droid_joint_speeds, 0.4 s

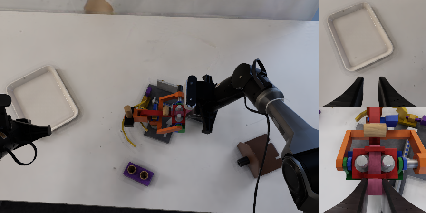R joints 12 109 -76 37 58 -92, 342 -69 121, 0 52 -85, 100 -1 -1, 15. L joints 7 49 -46 -1 54 0, 228 331 247, 58 12 -81, 17 -99 -3, 17. Camera -1 -14 873, 43 4 -90, 6 -100 -2

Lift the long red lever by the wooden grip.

[-0.06, -0.08, -0.07, -0.06, 0.16, 0.05, 0.70, -0.15, 0.20, -0.15, -0.15, 0.01, -0.47, 0.59]
